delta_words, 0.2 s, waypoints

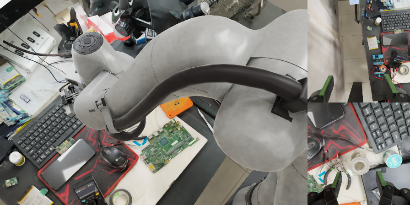R -146 873 415, -1 100 0, -42 0 91, 70. L -318 571 -25, -36 88 31, 70 3 72, 91. Camera 958, 0 89 45, 100 0 0

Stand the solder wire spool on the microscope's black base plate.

R left 4 down 5 away 2 ccw 1 open 1
